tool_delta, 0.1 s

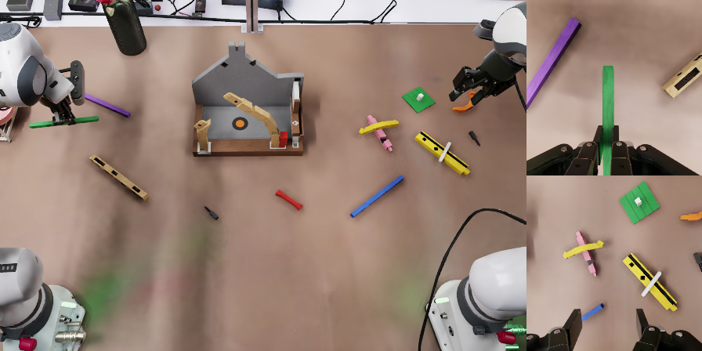R 520 886 669, -25 97 -1, 97 25 4, 61. L -545 1047 705, 2 100 2, 17 1 -98, 11. Camera 1147, 1 89 45, 100 -1 0

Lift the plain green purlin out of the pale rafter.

R500500500500500500499 L486482527497499511489
